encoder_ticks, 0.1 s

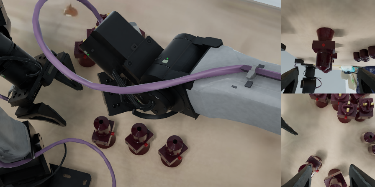R joints 69 88 63 -37 13 32, 170 103 155, 38 34 -86, 57 -82 -8, 44. L joints 31 84 40 -76 33 -49, 138 205 102, -7 -68 -73, 100 -4 -5, 74. Camera -117 2 711, 45 12 -89, 25 -97 0
2829,3054,2765,1630,2198,2413,44,2400,3004,2507,1189,2427,1492,74

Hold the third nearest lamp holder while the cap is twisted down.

2829,3049,2761,1637,2200,2413,44,2398,3006,2512,1176,2444,1493,74
